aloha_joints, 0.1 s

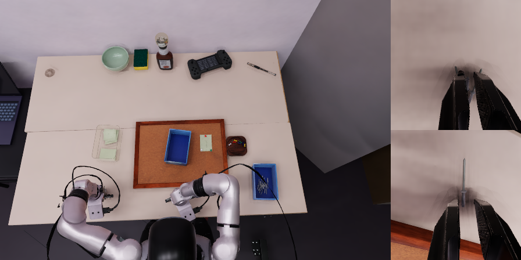R joints -104 -25 112 -13 -15 -13 51, 184 0 13, 1 0 -100, -41 91 0, 15. L joints -95 81 -129 14 56 -48 -2, 206 315 13, -3 1 -100, -11 99 2, 8. Camera 67 -46 1130, 35 -2 -94, -3 -100 1
[-1.665, 1.411, -2.260, 0.248, 0.975, -0.841, -0.027, 0.10, -1.812, -0.433, 1.954, -0.222, -0.259, -0.233, 0.894, 0.18]

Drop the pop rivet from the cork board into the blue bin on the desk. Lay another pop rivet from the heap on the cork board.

[-1.644, 1.349, -2.254, 0.357, 0.972, -0.858, 0.040, 0.09, -1.800, -0.428, 1.964, -0.213, -0.267, -0.230, 0.891, 0.19]
